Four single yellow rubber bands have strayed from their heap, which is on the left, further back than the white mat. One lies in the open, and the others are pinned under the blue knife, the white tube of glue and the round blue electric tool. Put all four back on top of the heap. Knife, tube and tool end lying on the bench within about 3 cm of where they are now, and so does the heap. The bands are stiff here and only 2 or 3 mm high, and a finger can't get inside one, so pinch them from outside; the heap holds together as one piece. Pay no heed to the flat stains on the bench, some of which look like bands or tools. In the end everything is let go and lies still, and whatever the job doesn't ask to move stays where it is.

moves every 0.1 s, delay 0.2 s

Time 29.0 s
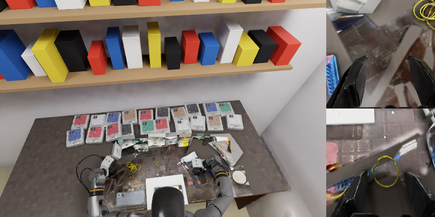C550 R543771349447585497497501600044e570722307 L416765351525582551592496461045e424723287

R498503498 L453499484501491500500
R498502498 L467500487500494500500
R499502498 L476500490499496501500
R499502498 L487502492
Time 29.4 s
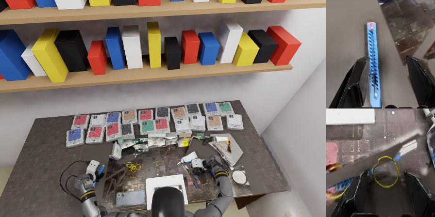C550 R543771349447585497496501600044e570721307 L401764346521580557596496471042e424721286

R499502498e500496502 L493502494
R499502499e500496502 L497501495
R499502498 L498501496
R500502499 L498500497
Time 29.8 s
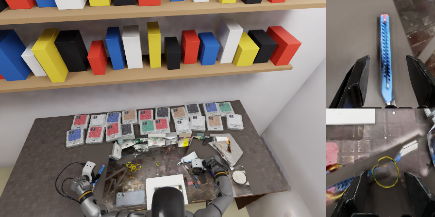C550 R543771349447585496495501600044e570721307 L398765345520580557596496472042e424721287

R501502499 L497500497
R501502499 L498501497
L499501498
hold
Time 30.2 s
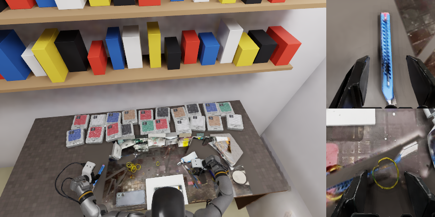C550 R543771349447585496495501600044e570720307 L398765345519581556596496473042e424721287

hold
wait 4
R500501499499500500495
R500501499499500500495
R500502499499500500495
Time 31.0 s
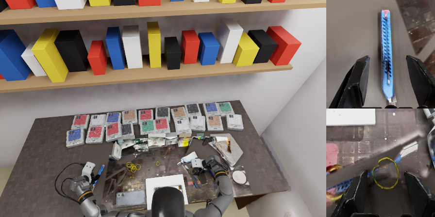C550 R543771349447585496495501600043e570720307 L398765344519581556596496473042e424720287

R501502499499500500495
R501502499500500500495
R501502499499500500495
R501501499499501500495
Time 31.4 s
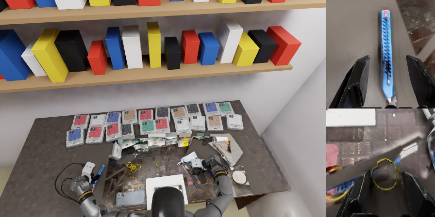C550 R542771349447584496495501600037e570720308 L398765344519581556596496473042e424720287

R501501499499501499495
R501501499500501499495
R502502499500501499495
R502500499500500500508
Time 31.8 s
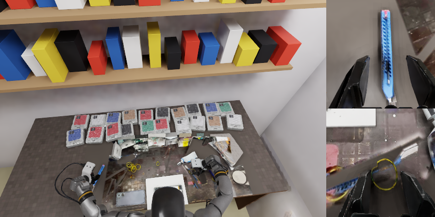C550 R542771349447584496495502600035e570720308 L398765344519581556596496473042e424720287

R502498499
R502495499
R502493499
R502487500
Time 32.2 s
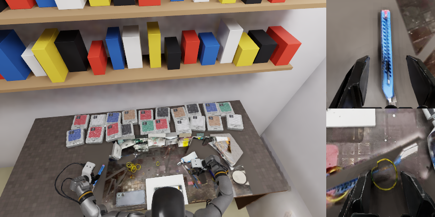C550 R542771348447585496495502600035e570720307 L398765344519581556596496473042e424720287

R501480502
R500475504
R498471506
R497477506503500502500
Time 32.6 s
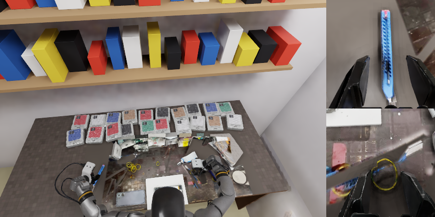C550 R543768347448585494495505600035e571719306 L398765344519581556596496473042e424720287

R498484506503500502500
R498489506503500501500
R499490507503501501500
R499490507504501501500
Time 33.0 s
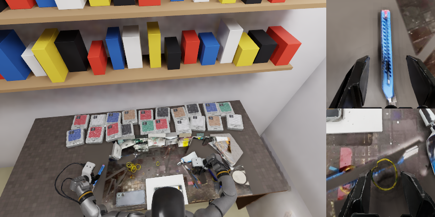C550 R543765347448585493495505600035e572717306 L398765344519581556596496473042e424720287

R499490507504500501500
R498492505503500502500
R499495504
R500498502
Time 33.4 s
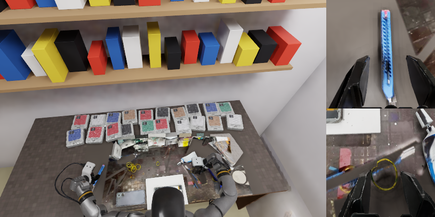C550 R543763348448585495495503600035e573716306 L398765344519581556596496473042e424720287

hold
hold
hold
R496494500 L500505500
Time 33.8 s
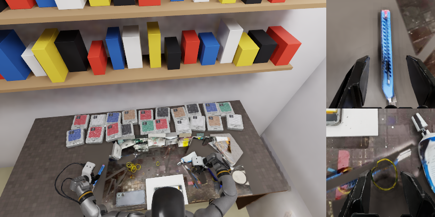C550 R543763348447585496495502600035e573715306 L398765344519581556596496473042e424721287

R492488500500501500500 L500510499500499500500
R478487500500503500500 L501517499500498500495
R465491501500505501500 L501522499500497500495
R447496500499508501500 L502518501
R436499501499510501500 L501514501
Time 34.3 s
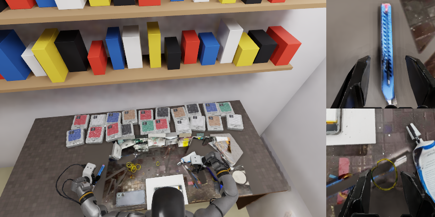C550 R537759349446584498498501600035e572714307 L398770344518581555597496474037e424722287

R428501499499511501500 L499509499
R429502499499512501500 L500505499
R430501500499512501500 L500502500500500500463
R430500502500512501500 L501502500500500500463
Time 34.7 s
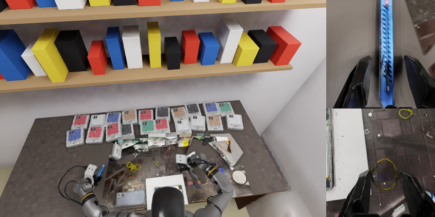C550 R512758349444583504510502599035e565716312 L398772344517581556597496475037e425724287

R431500503500513500500e447519519 L501502500500500499477
R434500504500514500500e441518514 L501502500500500499487
R436499507501514500500 L501502500500500499487
R439500511502515499500 L501502499499501500487
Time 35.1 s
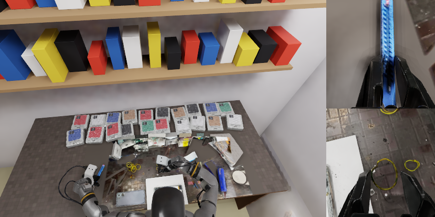C550 R484758347442581509521505598035e548720318 L398772344517581557597496476014e425724287

R441501510502514500500 L501502499
R444502509502513499500 L501502499
R457509510502511499500 L501502499
R467515509502509499500 L501502499
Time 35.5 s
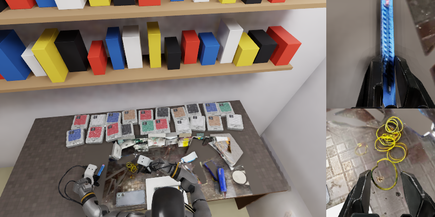C550 R460757348443580518535504593035e526721318 L398772344517581557597497475014e425724287

R482523508502506499500 L501496499
R490524507502504499500 L501489499
R497521505 L509486496
R499516503503499499500 L514483496
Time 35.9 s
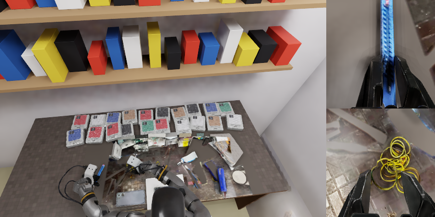C550 R451763350444580522544505590035e513718313 L398772343518582555597496475014e424724285

R501509502503498498500 L518483500504500500490
R499505500503497498500 L517484505505500500490
R500503499503498498500 L509486507505500500490
R499501499503498498500 L504489507504500500490
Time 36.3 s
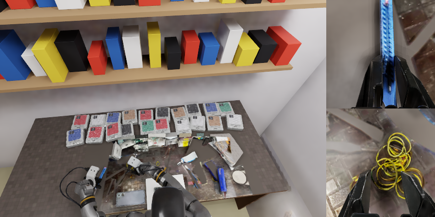C550 R451767351444580523545506589035e510718311 L403771340518583553597495475014e423723280

R499501499503497498500 L499492505503499501490
R500502499503498497500 L498493505503499501490
R500501499502498499500 L499493505503500501490
L498494504
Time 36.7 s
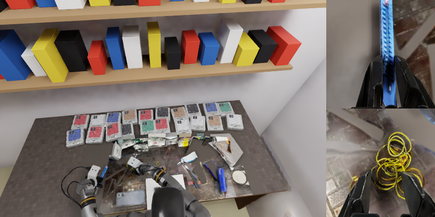C550 R451767351445580524544504590035e510718311 L404769341518582554597495475014e423723279

L498495503
L499496502
L499498501
L500499501
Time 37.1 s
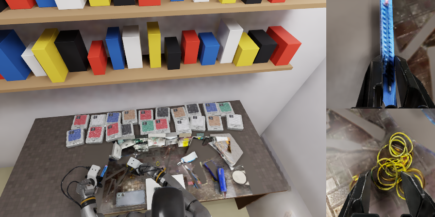C550 R450767350445580524543503590035e510719311 L404768342518581556597496475014e423723279

hold
hold
hold
hold
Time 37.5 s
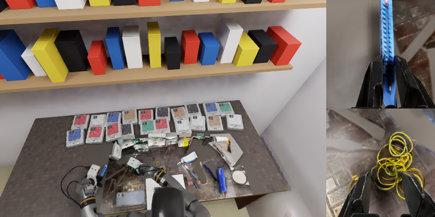C550 R450767350445580524543503590035e511719311 L404768342518581556597496475014e423723279

R500501504501504502500 L503500498500503500490
R501501507502508504500 L505500497500505500490
R500500506502507504500 L511501496500511500490
R498497502501503503500 L516501495501516500490
R497496499500500502514 L514506495500514500490
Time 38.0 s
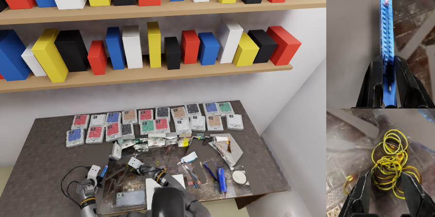C550 R452769353445578529549501587035e512721312 L406768341520581555595496470014e423723278

R497497498499500502512 L511511496500511500490
R498498499499500501508 L506513498500506500490
R498498498 L503513498
R500491499 L501508498
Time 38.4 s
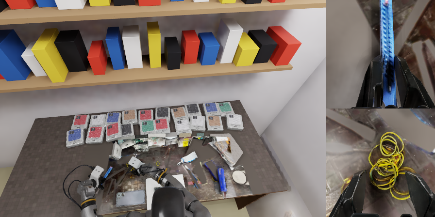C550 R451768353445578530549501587047e513721312 L410771340528581552590497457014e423723277

R501484499 L500505499
R512476498499502500500 L500502499500500499520
R520471496499503500500 L500502498499500499520
R538477493499506500500 L501502498500500499516
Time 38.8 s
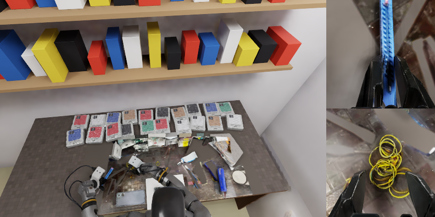C550 R453764353445578530550502587047e517723314 L410772340528581552590497456016e423724277

R548485489499507500500 L501502499
R560491488500509500505
R563489489501510500505
R567489491501511500505
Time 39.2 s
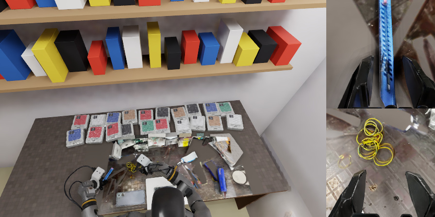C550 R470760351450580533559503581049e529730315 L410772340529580552590496456032e423725277

R568490492501512500500
R569491492501512500500
R567493489499511501500
R563492487499510502505
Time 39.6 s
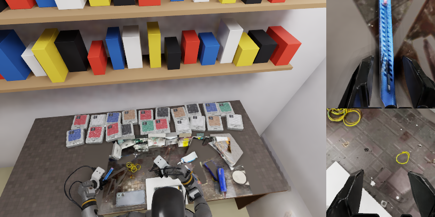C550 R496759350459581542572500570053e544737310 L410773340529580552590496456032e423725277

R564493489499511502505
R565493491500511502505
R566493492500512502500
R567493494501514501500
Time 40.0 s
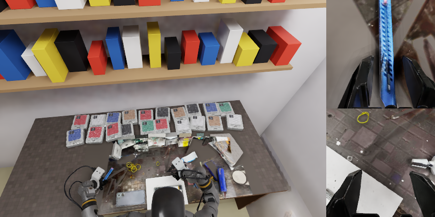C550 R520758346465582545581502559058e562737301 L410773340529580552590496456032e423725277

R568493495501517500500e538480459
R566493496502521501500e532479458
R563492497503523501500
R560492497503523502500
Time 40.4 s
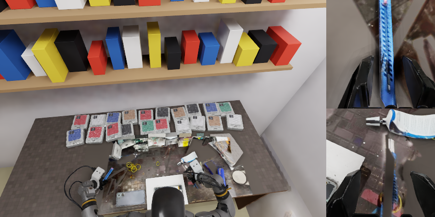C550 R544758342475584549590502543059e575732289 L410773340529580552590496456032e423725277

R565491497503524500500
R568492496503525499500e511481469
R567492495503525499500e509481473
R559492497503522499500
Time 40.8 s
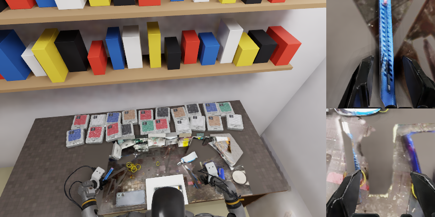C550 R563758340487583554598503518059e581727277 L410773340529580552590496456032e423725277

R550492498503518500500
R539493499502513499500
R530495498501510499500
R518496499501506499500
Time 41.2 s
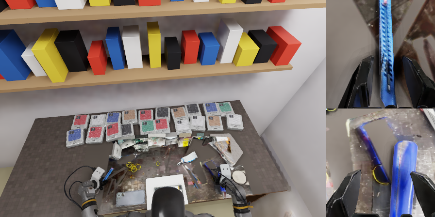C550 R579757339499583556600503498059e582724271 L410773340529580552590496456032e423725277

R513497499501504498500
R509496499501503498500
R508496499501502498500
R507497499
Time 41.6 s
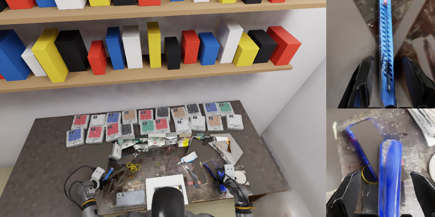C550 R582757339500583556600504494059e583723271 L410773340529580552590496456032e423725277

R506498499
R505497500
R504498500
R503499500
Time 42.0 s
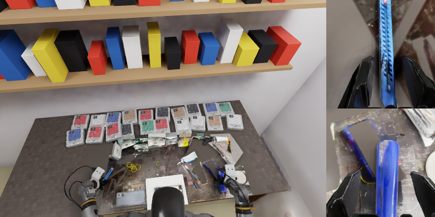C550 R583756339502582557600503493059e583723270 L410773340529580552590496456032e423725277

hold
hold
hold
hold
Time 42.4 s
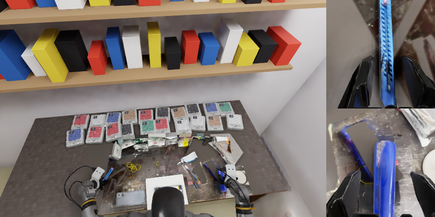C550 R584756339502582557600502493059e583723270 L410773340529580552590496456032e423724277

R500509500 L502492500
R500517500500501500500 L504484501500501500500
R499529500 L514478504499505501500
R498537500 L524474508500509500500
R499532500 L540484511499516500500
R499525499 L551494514499520500500
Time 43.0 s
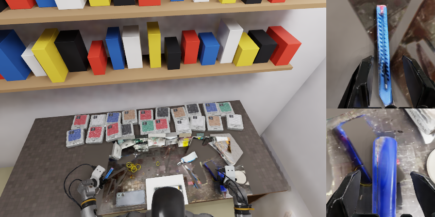C550 R584763339503582557600502491059e582725269 L414766341530581550588498452032e423722278

R499513499 L560502515498524500500
R498508499 L562505513497525501500
R498503499499500501460 L562507512497525502500
R498503499499500501460 L561510510496525502500
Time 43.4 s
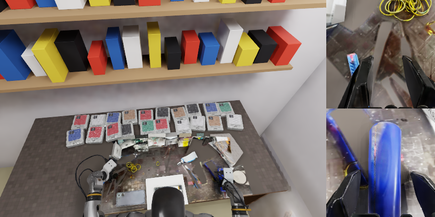C550 R584769339504582557600502491059e581728268 L433763349543580542572498430032e424722284

R497502499499500501473 L560510510496525503505
R497502499499500501484 L559510511496525503505
R497502499499500501484 L559510511496525504505
R497502499499500501484 L557510512496525504500
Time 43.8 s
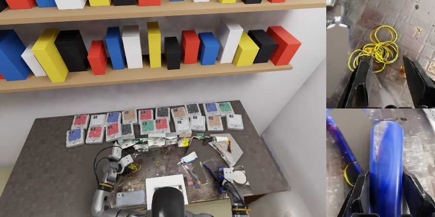C550 R585769339504582557600502491036e580728269 L456763355553580527547499412037e429724296

R497502499 L556509512497525504500
R497502499 L555508513498524504500
R498502499 L548506512498521504500
R498502499 L540505511499518503500
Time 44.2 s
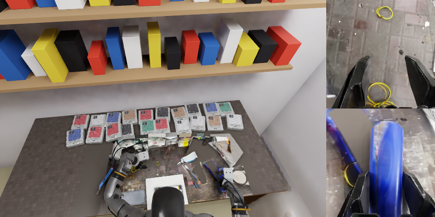C550 R585769339504582557600502490036e580728269 L478765360557582508518497402039e439726310

R497494499 L526504508499513503500
R496486499 L518503505500509502500
R483484499 L509500503501505502500
R474483503502500498490 L506498502501503501500e502490504
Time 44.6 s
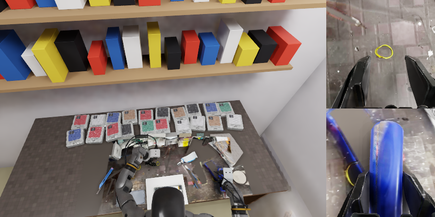C550 R583769338502584555600504491036e580729269 L489767363555583497502495400039e449725318

R471486506504500498490 L504496502e500490503
R478490504503500498490 L504497500
R491492503503501498490 L505498499
R498493504503501498490 L504497501
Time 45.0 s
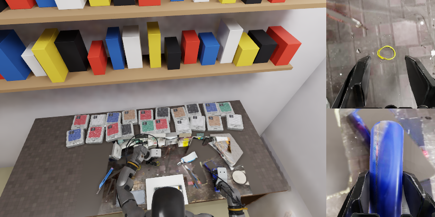C550 R573767338502584554600503492036e579732270 L489767363554584496500495400039e450723320

R503493505503501498490 L503497501
R503494505 L502498501
R503494505 L502499500
R503494505
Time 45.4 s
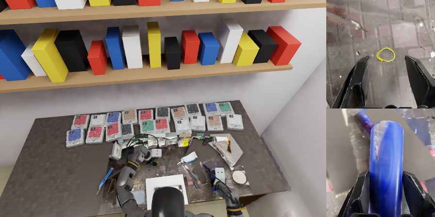C550 R572766338502584555600503492036e578733271 L490766363554584496499496400039e450723320

R503494504
R502495503
R502497502
hold
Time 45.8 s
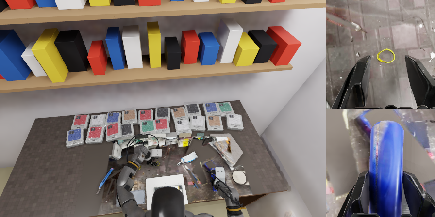C550 R572765339503583556600502491036e578733271 L490766363554584496499496400039e450723320

hold
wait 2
R492500500 L501505500500502500500
R483500501 L501510500500504500500
R476507501 L501515500500506500500
